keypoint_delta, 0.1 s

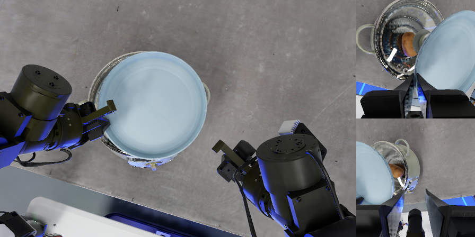R 91 515 35, -26 89 38, 70 45 -56, 32. L -132 552 108, 41 88 24, 85 -47 26, 4. Camera 799, 0 98 21, 100 0 0

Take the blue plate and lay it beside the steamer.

R489502508496498501509500504 L470502507498501499505497501
